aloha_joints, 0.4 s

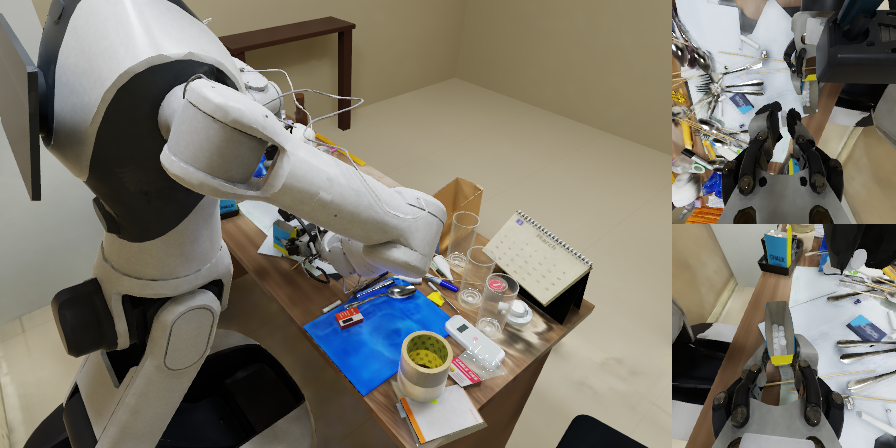R joints -25 -55 -27 -84 -54 -21 -23, 241 38 57, -16 91 -38, 99 17 0, 28. L joints 19 -42 4 -123 30 0 -57, 282 69 151, 10 -35 -93, -98 -22 -2, 7. Camera -190 -734 784, 48 63 -61, 80 -60 0
[0.324, -0.736, 0.076, -2.147, 0.526, 0.005, -0.997, 0.06, -0.444, -0.958, -0.472, -1.473, -0.947, -0.367, -0.408, 0.23]

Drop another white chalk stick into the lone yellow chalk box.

[0.431, -0.695, 0.080, -2.237, 0.617, 0.109, -0.887, 0.00, -0.444, -0.958, -0.472, -1.473, -0.947, -0.367, -0.408, 0.20]
